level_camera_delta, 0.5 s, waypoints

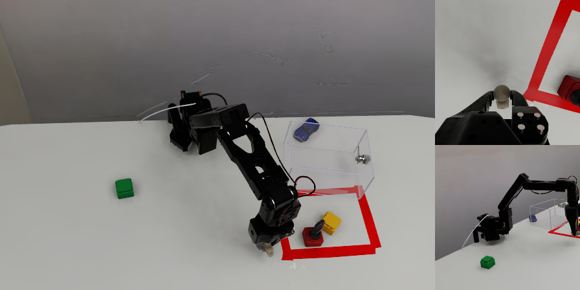R 136 690 311, 1 100 -3, 93 0 37, 18. Camera 730, 5 79 61, 100 -6 0

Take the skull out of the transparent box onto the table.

R495525492500496500514
